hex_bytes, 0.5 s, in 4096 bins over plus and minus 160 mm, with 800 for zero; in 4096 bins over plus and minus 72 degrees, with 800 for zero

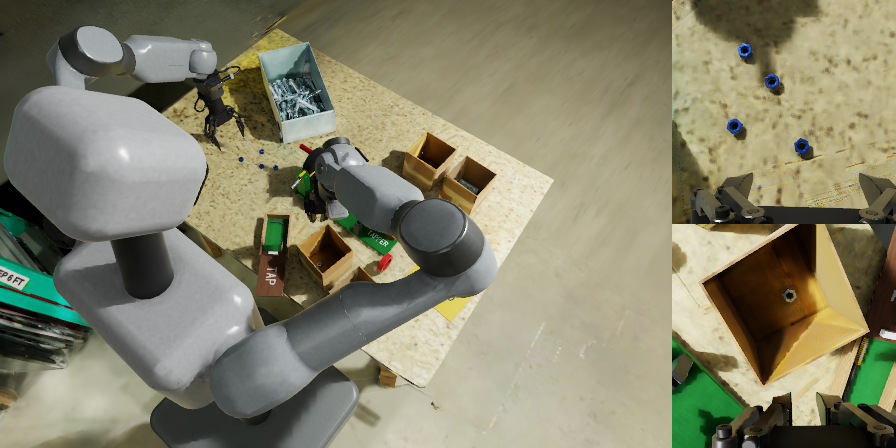R -46 998 620, -18 96 20, -96 -13 -24, 22. L -326 1081 961, 19 96 -20, -73 0 -68, 88. Camera 1143, 0 85 52, 100 0 0

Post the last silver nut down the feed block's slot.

7F28FF8378378BE607BED800800800800800800002
